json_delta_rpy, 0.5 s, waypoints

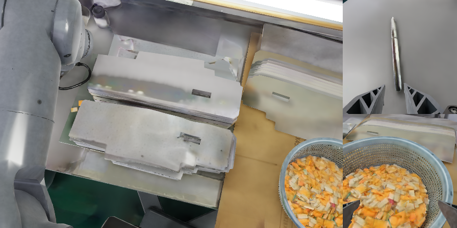R 251 -401 155, 75 31 -58, 37 -93 -1, 82. L 272 522 28, -49 46 -74, 70 72 -1, 20. Camera 101 7 824, 32 14 -94, 40 -92 0

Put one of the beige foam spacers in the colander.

{"left": {"position": {"x": 3.5, "y": -71.6, "z": 21.1}, "rotation": {"roll": -24.0, "pitch": -21.6, "yaw": -3.4}, "grip": 0.25}}
